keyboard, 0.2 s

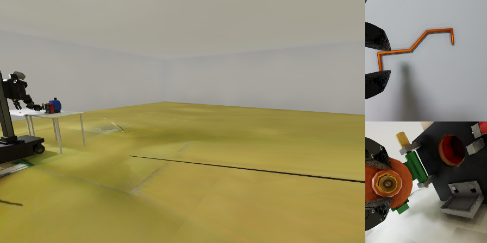R -2769 441 3289, -36 26 90, -30 88 -38, 50. L -3388 512 3542, 0 96 26, 100 -2 7, 35. Camera 562, 0 21 98, 100 0 0

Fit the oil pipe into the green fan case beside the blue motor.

R> a1 x41 L> a15 f4 w4 k1 q4 j1
